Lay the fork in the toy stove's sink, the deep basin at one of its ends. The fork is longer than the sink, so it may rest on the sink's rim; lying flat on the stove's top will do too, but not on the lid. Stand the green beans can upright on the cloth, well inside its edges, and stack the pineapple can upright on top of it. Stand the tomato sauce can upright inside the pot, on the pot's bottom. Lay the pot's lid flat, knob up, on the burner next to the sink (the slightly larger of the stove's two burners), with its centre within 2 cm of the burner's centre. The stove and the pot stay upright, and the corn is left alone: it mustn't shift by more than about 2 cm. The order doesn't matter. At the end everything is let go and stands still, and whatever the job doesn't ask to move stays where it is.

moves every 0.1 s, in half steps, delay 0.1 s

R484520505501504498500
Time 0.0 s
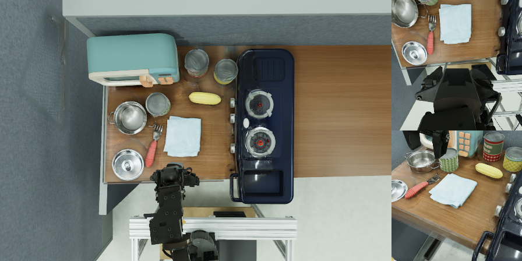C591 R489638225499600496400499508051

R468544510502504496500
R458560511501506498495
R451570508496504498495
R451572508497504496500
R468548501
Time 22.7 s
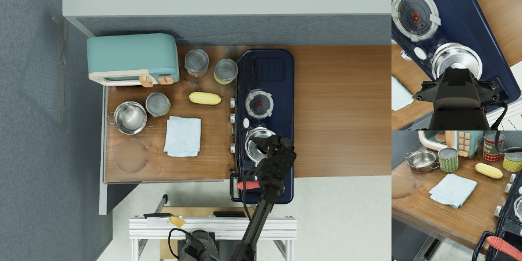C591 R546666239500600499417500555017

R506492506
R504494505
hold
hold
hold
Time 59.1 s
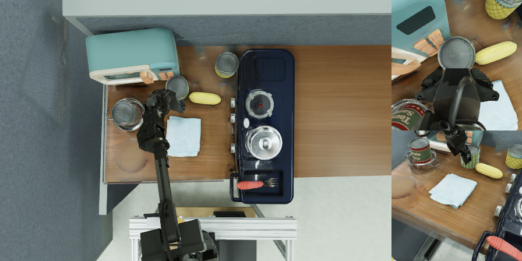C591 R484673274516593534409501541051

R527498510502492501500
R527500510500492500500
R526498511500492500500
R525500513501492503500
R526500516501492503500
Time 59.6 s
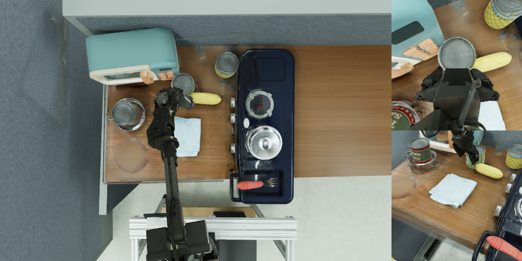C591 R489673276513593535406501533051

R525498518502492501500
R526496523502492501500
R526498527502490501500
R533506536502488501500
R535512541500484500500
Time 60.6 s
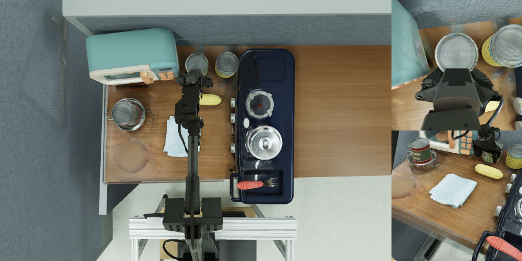C591 R501679291505592538400501509051

R508514523500494500500
R505504525499490502500
R506504523499492502500
R506504514
R503506506
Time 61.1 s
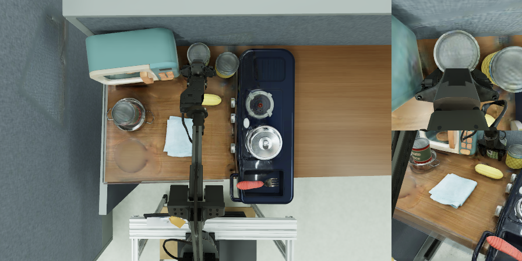C591 R502680296502592540400501503051

R502508505
R502508510
R501506512
R501504507
R502502510
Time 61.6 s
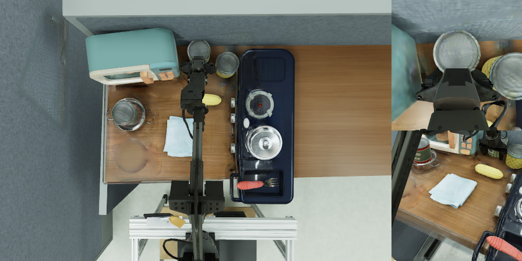C591 R502680298502592539400501503051

R501502514
R502502513
R502502510
R500502509
R502502510
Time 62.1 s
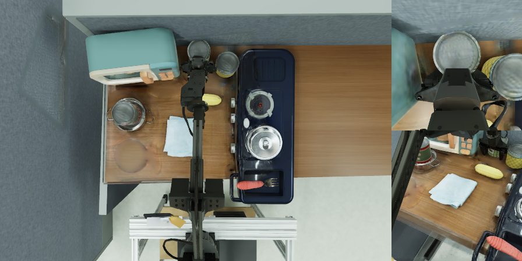C591 R502680298502593536400501503051

R502502510
R502502508
R502502508
R500502509
R500502509
R502502508
R501500512
R500496516
R502488517
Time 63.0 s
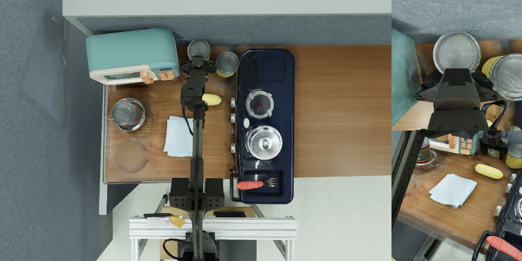C591 R502680298502594535400501503051

R501476519509500500500
R500462516512500499500
R500446516513500500500
R501436514513500500500
R501422514513500500500
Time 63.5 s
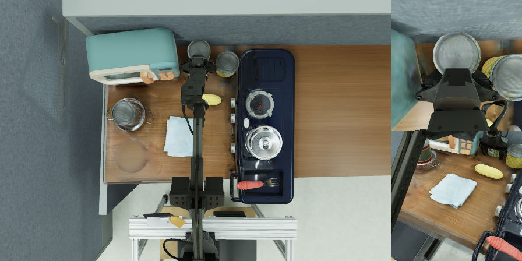C591 R502679298502594534400501503051

R501410514516500500500
R500410516516500500500
R500410516516500500500
R501412514516500500500
R501410514519500499500
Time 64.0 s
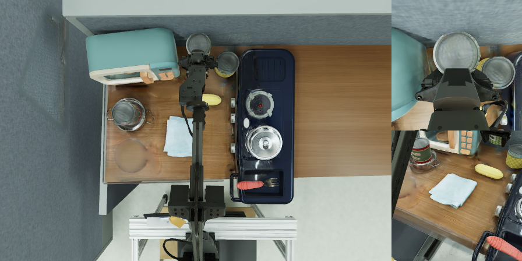C591 R501665298502593537400501503051

R503408515519500499500
R503438511516500500500
R502468508514500499500
R503492511519500499500
R502510508523500499500
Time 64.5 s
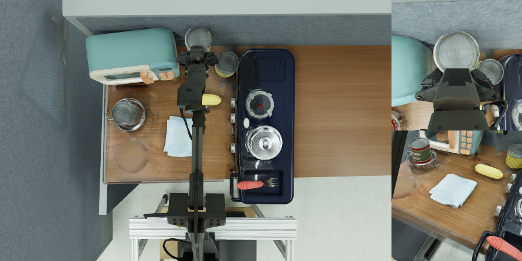C591 R501657298502590543400501503051

R502516508535500498500
R502524510542500497500
R502522508544500498500
R502522508542500497500
R500510509530500498500
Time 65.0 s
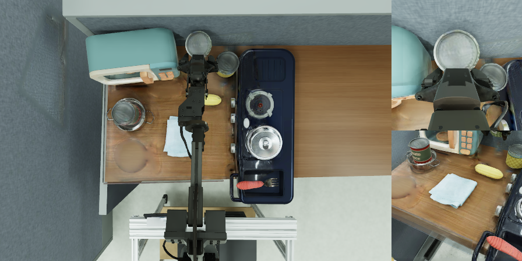C591 R502662298503575566400501503051

R499504511528500499500
R501504512530500500500
R499502511530500500500
R501500512535500498500
R500498513541500499500
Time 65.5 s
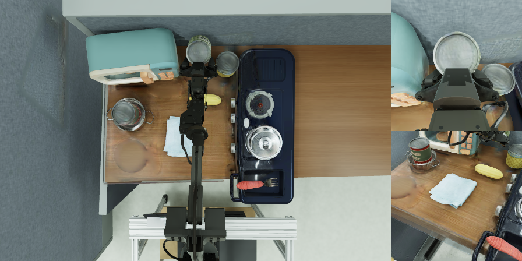C591 R502667300504556583400502504051

R498492512541500499500
R499490511539500498500
R497496505523500499500
R497504501
R498510499
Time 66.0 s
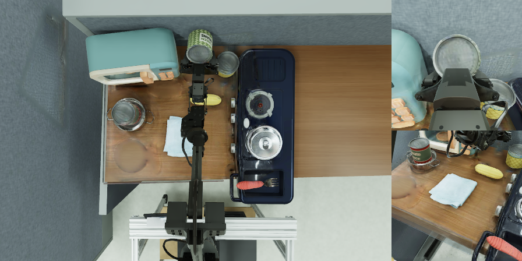C591 R503662303505531595400502505051

R500504500
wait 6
R500488484
R503476468
R498478444
R493470433
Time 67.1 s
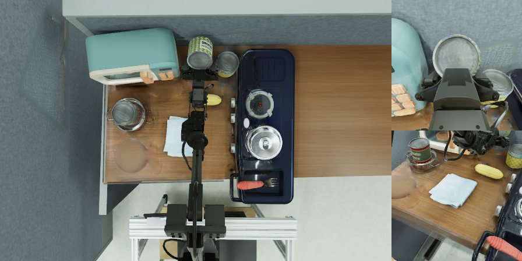C591 R503662297505533594400502505051

R492480442503498499500
R490494442
R487502434500496500500
R483506430497494501500
R480506431497494501500
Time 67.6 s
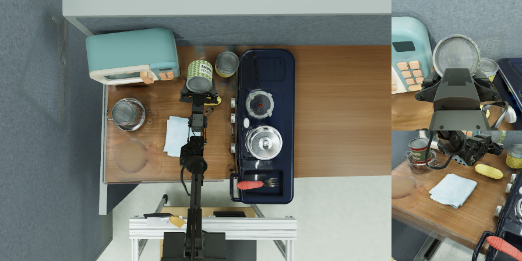C591 R502662281506533594400502505051

R481504429497496501500
R480504431497494501500
R480504431497492501500
R481506429497494501500
R481506429499494502500
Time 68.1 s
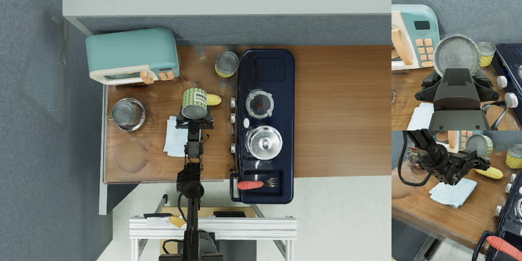C591 R499665263502535594400502502051

R478506430500490500500
R479508428497490501500
R483508430497490501500
R482512436493490501500
R484514449491492500500
